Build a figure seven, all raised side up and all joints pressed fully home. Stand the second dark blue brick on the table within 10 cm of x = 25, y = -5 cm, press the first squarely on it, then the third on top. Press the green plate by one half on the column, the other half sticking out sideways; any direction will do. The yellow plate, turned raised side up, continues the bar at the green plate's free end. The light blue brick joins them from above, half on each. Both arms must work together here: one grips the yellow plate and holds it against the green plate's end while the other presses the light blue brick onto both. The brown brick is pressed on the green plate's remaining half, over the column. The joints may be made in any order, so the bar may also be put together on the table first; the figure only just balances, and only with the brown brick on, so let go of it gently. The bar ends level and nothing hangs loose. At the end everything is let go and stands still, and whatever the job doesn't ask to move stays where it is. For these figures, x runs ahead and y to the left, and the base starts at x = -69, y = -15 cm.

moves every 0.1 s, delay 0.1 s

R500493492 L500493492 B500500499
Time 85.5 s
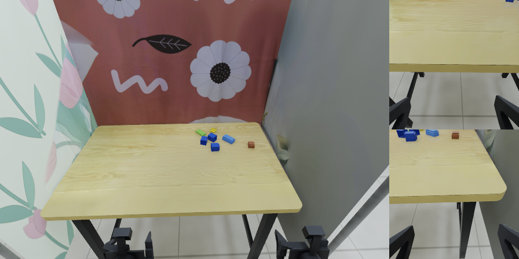C536 R575656326501534594600501499089e566648166 L452660328500537593600498501089e457649169 E500536

R500485485 L499487483
R499475472 L498477470
R499471462 L498473461
R500467457e509475457 L498468455e492474456
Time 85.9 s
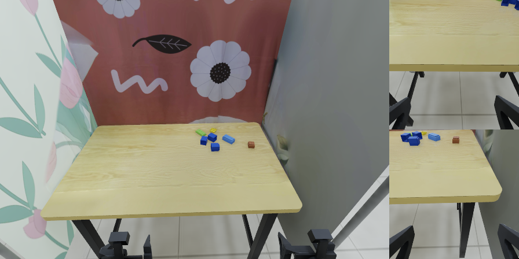C536 R574648319500533594600501499089e566645160 L453653321501537593600498500089e457645162 E500536

R500467455e510471456 L498467453e492469453
R500466455 L497467452
R500465455 L495466453
R499460461 L496461459
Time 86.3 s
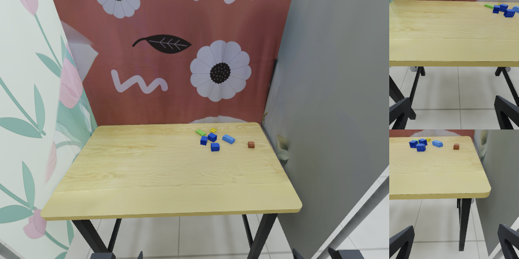C536 R574635302500533594600501500089e568635144 L453639304502536593600498499089e455634146 E500536

R500456466 L497456464
R500449478 L498448478
R499446487 L498445488
R499441496 L498441497
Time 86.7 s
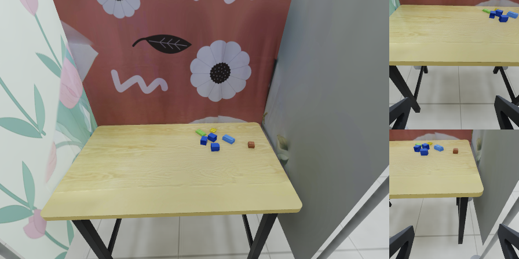C536 R574618290500536593600501499089e567626134 L452621292501539592600498500089e455625136 E500536

R500443504506499501500 L497441501503500500500
R500459503503500500500e490491512 L498461501502499501500
R499463504503499501500e475479509 L497462502502499501500
R501471499499501501500 L498473498499499500500
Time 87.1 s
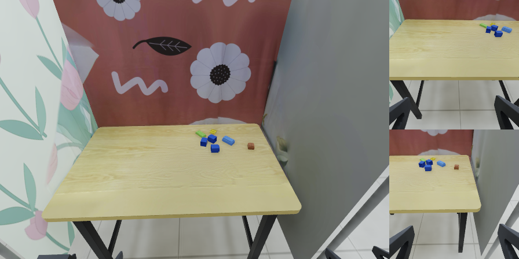C536 R573600291497532595600501503089e569629141 L451603290500536593600498501089e458628140 E500536

R501478497498502500500 L498482498
R501469501502500500500 L498471499500499500500
R498471498499500500500 L498475498498499501500
R500463502502499500500e480474507 L497461502502500501500
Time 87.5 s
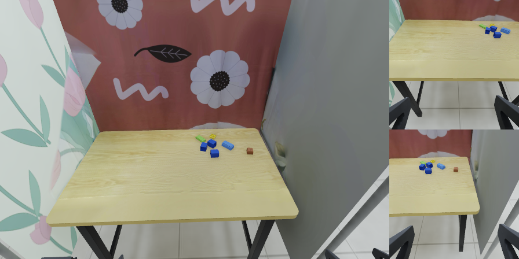C536 R576607291498532595600501501089e565634141 L454611290500537593600497501089e460633140 E500536

R499468499500500500500e479470503 L497468498500499501500
R501477498498503501500 L498480498e505469494
R500469501502500501500 L498470500501500500500e508477503
R499470499500500500500e500472499 L499474499499499500500
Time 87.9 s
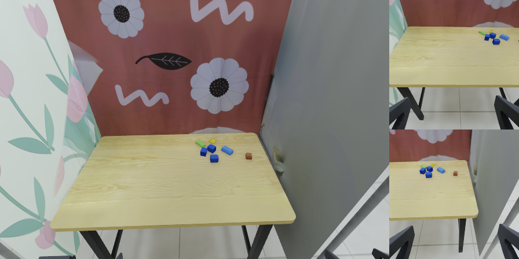C536 R574603287499533595600501501089e557630138 L451606286499537593600498502089e458629136 E500536

R500463502503499500500 L497463502502499500500
R499469499500500500500 L498468498499499501500
R499478497498501500500e494472498 L499480498
R499470501501499500500e487477505 L498470500501500501500
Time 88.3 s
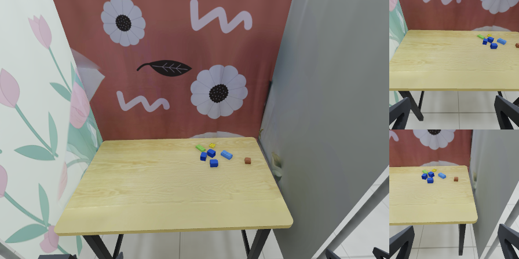C536 R576602291498532595600501501089e559631143 L453605291500537593600498501089e462630141 E500536

R500471499499500500500 L498473498500499501500
R502462503503500501500 L497464501502500500500e512474505
R501468499500501500500e492468501 L498469498499499500500
R499478497e500470496 L497480498
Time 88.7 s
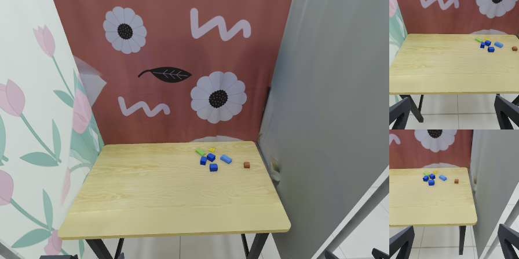C536 R580604290500532595600501500089e556632142 L457607292502536593600498499089e464632142 E500536

R500469501502500501500 L497470500501499500500e500475501
R499471498499500500500 L497473498499499501500e495470497
R500462503502499500500e489473507 L498463502502500501500
R499467499500500500500 L498468498499499501500
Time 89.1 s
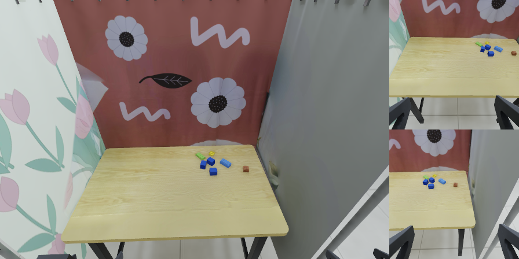C536 R574601290497532595600501503089e554630143 L451604289499536593600497502089e464630140 E500536

R500476498498502500500 L499480497e505468495
R501469501501500500500 L498470500501500501500
R500470498499500500500e509470496 L499472498499499501500
R500463502503499500500 L499463502502500500500e513474506
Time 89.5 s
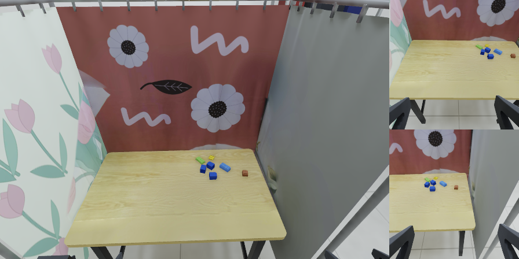C536 R574602291498533594600501501089e550630144 L451605290499536593600498502089e464630141 E500536

R498468499500500500500 L499469498499499500500
R498479497498500500500e502472495 L498481497
R500471500501499500500 L497472500501500501500
R499473498499500500500 L499474498499500501500e495472498
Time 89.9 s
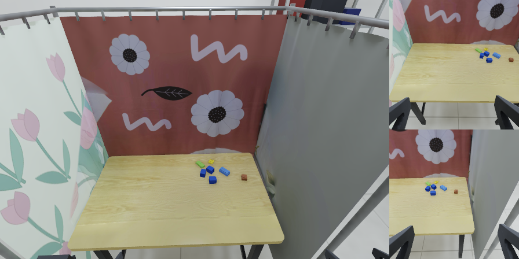C535 R575602293497532595600501503089e554630145 L452605291498536593600497504089e470630143 E500536

R499470498e504469498 L500470499
R499467500500500500500 L498469498
R500475499 L498477499
R499485499 L498487499e492481495
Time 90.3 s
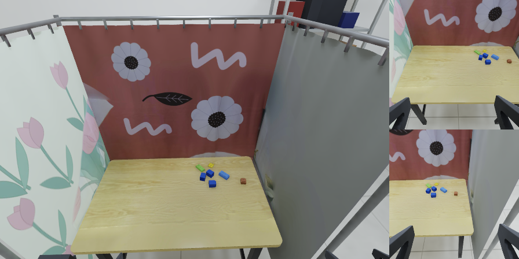C536 R576601291497533594600501503089e555629143 L453603289498537593600498503089e469630141 E500536

R499493499e511492496 L498495499e491489495
R499496499e511496497 L499498499
R498498499 L498499499
R499498500 L497499499
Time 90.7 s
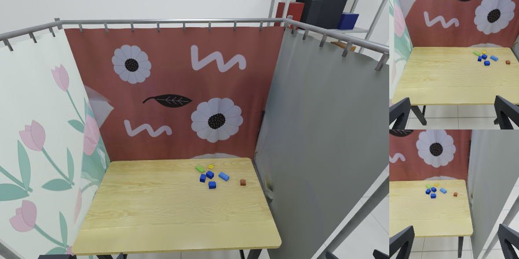C535 R573601291498533594600501501089e554628143 L451603291500537593600498501089e463629142 E500536

R499497500 L498499499
R500498500 L498499499
hold
hold
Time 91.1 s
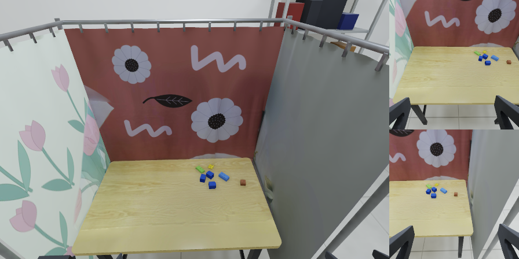C535 R573601291498533594600501502089e554628143 L450603290499537593600498502089e463628142 E500536

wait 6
B504503498
B509505496
B513507494
B516509494
B517510493
B517511493
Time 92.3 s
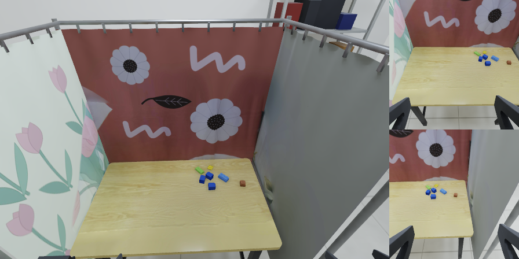C535 R576605293499533594600501501089e556632145 L453607293499537593600498501089e465632144 E500536

B517511494
B518511494
B518510494
B518510494
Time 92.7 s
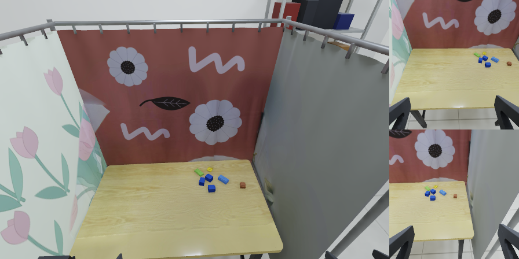C536 R569604291500533594600501500089e548631143 L447607293501537593600498500089e457632144 E500536

B518510493
B517510493
B517511493
B517511494
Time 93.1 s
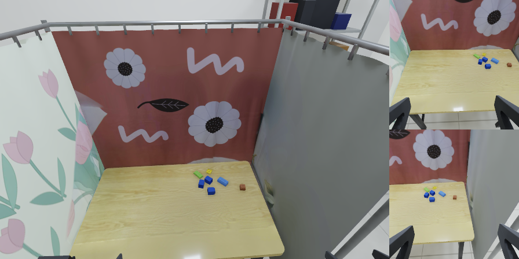C536 R575605293498533594600501502089e556632144 L452607291499537593600498502089e465632143 E500536

B517511494
B518511494
B518510494
B518510493
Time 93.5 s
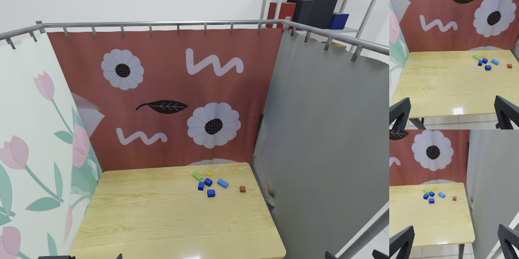C536 R575605291499533594600501501089e555632143 L452607291500537593600498501089e464632142 E500536

B517510493
B517511494
B517511494
B517511494
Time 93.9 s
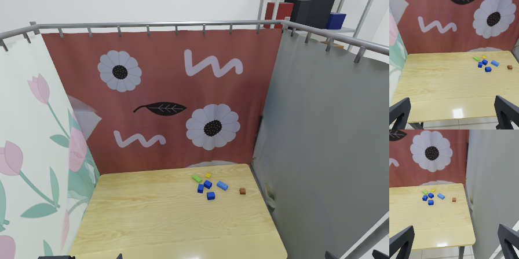C536 R573605292498533594600501502089e555632143 L451607290499537593600498502089e464632142 E500536

B518511494
B518510493
B518510493
B517510493
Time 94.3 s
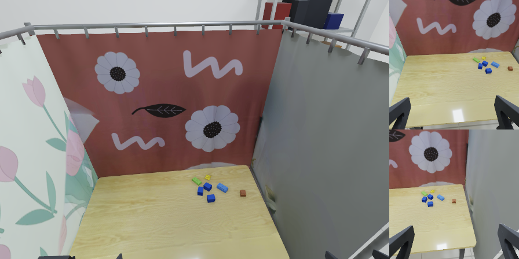C536 R574604292499533594600501501089e554631143 L451606291499537593600498502089e464631142 E500536

B517511494
B517511494
B517511494
B517511494
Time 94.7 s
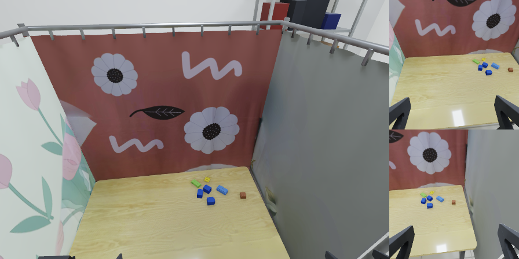C536 R570602289499533594600501501089e549629141 L447605289500537593600498501089e458629141 E500536

B517510494
B517510493
B518510493
B518511494
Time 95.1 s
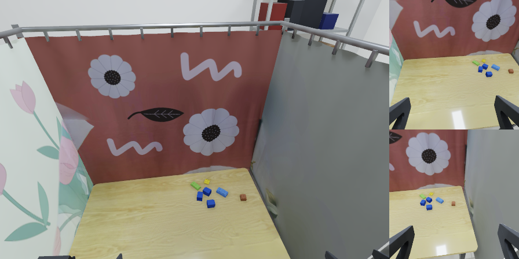C536 R574601294499533594600501501089e554627146 L451603293499537593600498502089e463628145 E500536

B518511494
B517511494
B517511494
B517511493
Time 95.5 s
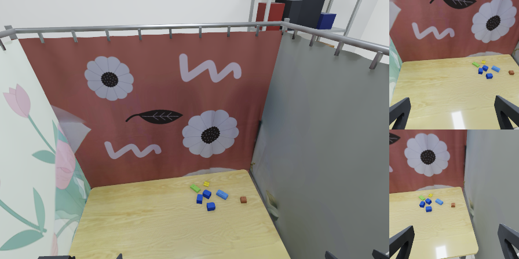C536 R574605290498533594600501501089e555632142 L451607289499537593600498502089e464632141 E500536

B517510493
B517510493
B517510494
B517511494
